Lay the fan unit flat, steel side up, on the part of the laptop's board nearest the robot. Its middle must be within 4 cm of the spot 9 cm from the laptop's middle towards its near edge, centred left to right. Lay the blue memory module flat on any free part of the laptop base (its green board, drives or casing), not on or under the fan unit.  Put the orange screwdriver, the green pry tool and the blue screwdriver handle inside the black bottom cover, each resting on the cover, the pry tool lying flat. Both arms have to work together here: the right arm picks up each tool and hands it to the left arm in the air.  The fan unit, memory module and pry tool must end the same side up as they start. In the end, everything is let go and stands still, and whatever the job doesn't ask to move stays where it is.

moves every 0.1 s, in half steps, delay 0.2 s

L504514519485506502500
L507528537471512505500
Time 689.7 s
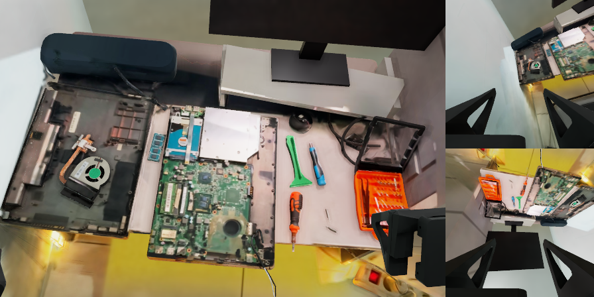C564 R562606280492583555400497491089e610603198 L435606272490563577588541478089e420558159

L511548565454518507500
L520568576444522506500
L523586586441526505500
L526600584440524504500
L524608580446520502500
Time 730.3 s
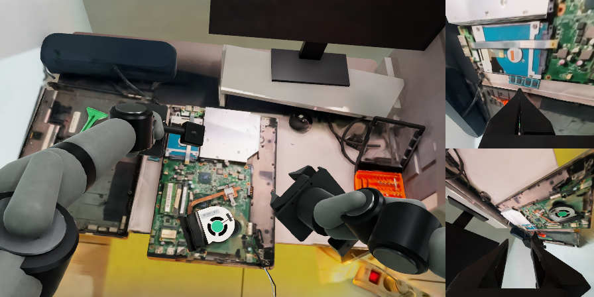C564 R535653307475576560432530434041e603564234 L475689344500597524490524403000e461585265

L510526497
L510520497
L507514496
L508514493
L505512481
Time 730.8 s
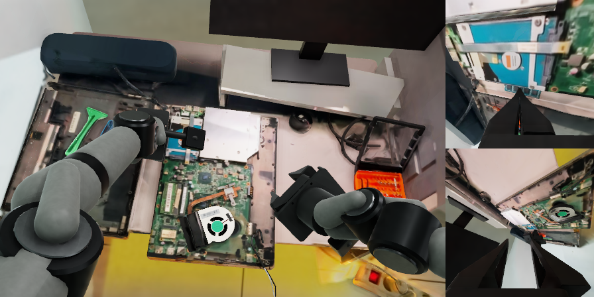C564 R535653307475576560432530434041e603564234 L475694345501597525490525404000e465590264

L506512469
L500512454
L494510448
L489510444
L488512445
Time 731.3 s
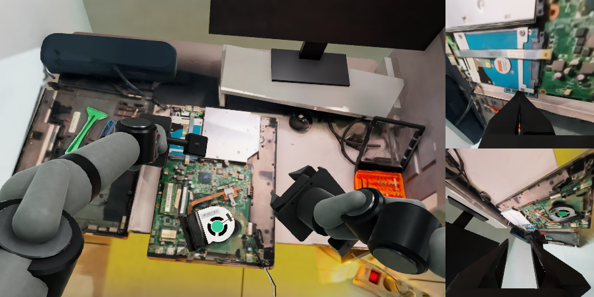C564 R535653307475576560432530434041e603564234 L476694341502596527489527404000e460588264

L486512455
L487512464
L491512475
L492512482
L492498486497498499514
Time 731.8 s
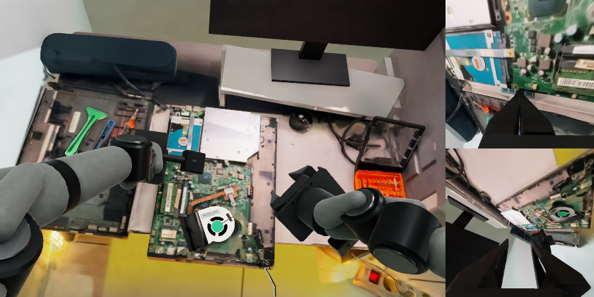C564 R535653307475576560432530434041e603564234 L475694333503596527489527404000e454583263

L492486486497498499513
L494468494488496500540
L496454505480496502534
L499454514476498502540
L505462518475498500533
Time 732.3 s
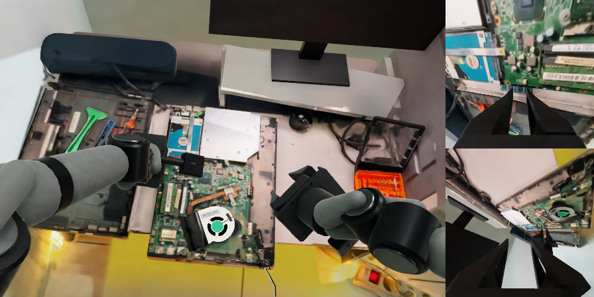C564 R535653307475576560432530434041e603564234 L474691330502598519489519403032e453580263

L513476511479500500537
L513484507484502500523
L511492503490502499510
L508498502
L507504496
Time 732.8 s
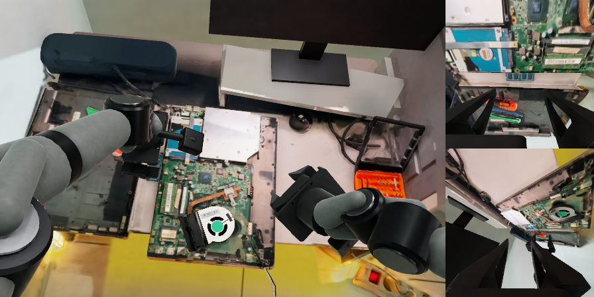C564 R535653307475576560432530434041e603564234 L474684333499600501490501400088e458578264

L506504499
L505504497
L505504497
L503502498
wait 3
L502518499
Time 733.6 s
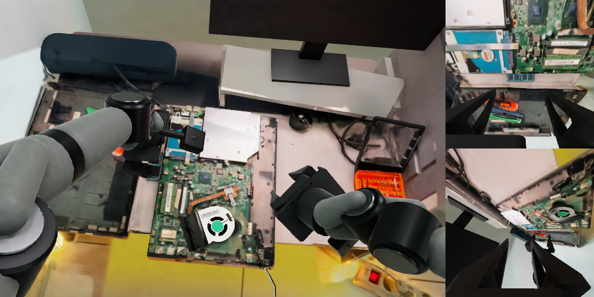C564 R535653307475576560432530434041e603564234 L474684333499600501490500401089e459578264

L503534496
L503544494
L506540499
L505530502
L504526500
L503518501
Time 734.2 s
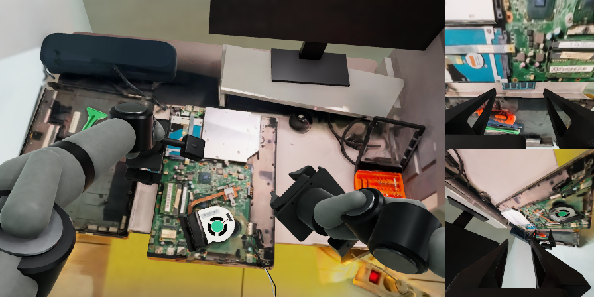C564 R535653307475576560432530434041e603564234 L475692332500600500490500401089e461584264

L504514503
L504508503
L503510501
L502508499502500499495
L502508499502500499495
